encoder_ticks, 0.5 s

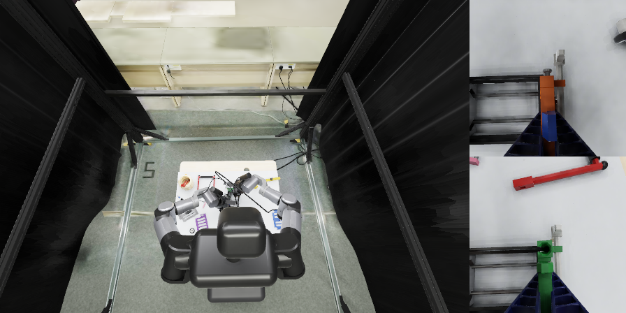R joints -55 -28 66 -66 -72 46 -126, 398 0 69, 10 48 -87, 98 -20 0, 12. L joints -46 39 -71 -88 71 47 139, 270 15 65, -10 -49 -87, -98 20 0, 12. Camera 40 -1 1440, 42 -1 -91, -2 -100 1
1421,1728,2799,1292,1232,2573,611,12,1522,2490,1238,1041,2856,2578,3628,12

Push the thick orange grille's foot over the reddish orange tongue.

1423,1725,2798,1290,1231,2571,609,34,1520,2488,1240,1047,2860,2579,3633,28
